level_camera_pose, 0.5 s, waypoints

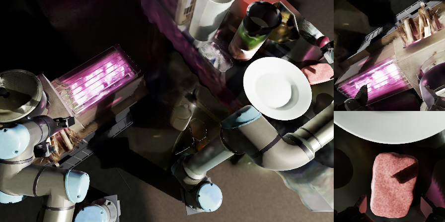R 732 737 483, 19 98 7, -35 0 94, 87. L -347 789 242, -7 89 45, -99 0 -14, 87. Camera 1214, 7 94 34, 100 -8 0
R683684371519598507465500594087 L413697311493589545401500486087

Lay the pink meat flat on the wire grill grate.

R684696371520598506474500596087
